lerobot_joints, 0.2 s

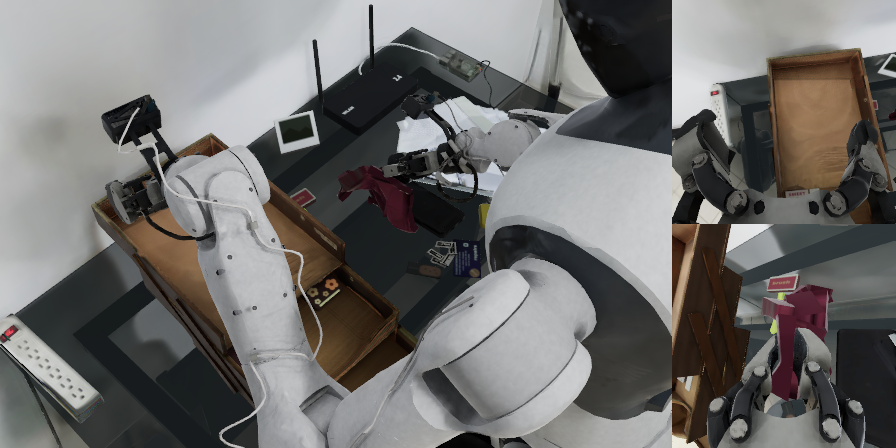R joints -88 -49 68 -110 -21 18 21, 450 -170 130, 76 41 -50, 9 -84 -54, 16. L joints 54 -68 -82 -112 64 8 -80, 558 243 358, 79 -12 -60, -16 -99 -1, 120. Camera -110 595 1137, 42 -47 -78, -74 -67 0
{"right_j1.pos": -87.8, "right_j2.pos": -49.4, "right_j3.pos": 67.9, "right_j4.pos": -109.9, "right_j5.pos": -21.3, "right_j6.pos": 17.8, "right_j7.pos": 21.1, "right_grip.pos": 13, "left_j1.pos": 54.3, "left_j2.pos": -68.3, "left_j3.pos": -81.8, "left_j4.pos": -111.6, "left_j5.pos": 64.4, "left_j6.pos": 8.2, "left_j7.pos": -79.8, "left_grip.pos": 100}

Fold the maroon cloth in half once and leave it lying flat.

{"right_j1.pos": -89.8, "right_j2.pos": -47.0, "right_j3.pos": 70.8, "right_j4.pos": -108.1, "right_j5.pos": -19.2, "right_j6.pos": 14.2, "right_j7.pos": 20.6, "right_grip.pos": 10, "left_j1.pos": 54.3, "left_j2.pos": -68.3, "left_j3.pos": -81.8, "left_j4.pos": -111.6, "left_j5.pos": 64.4, "left_j6.pos": 8.2, "left_j7.pos": -79.8, "left_grip.pos": 100}
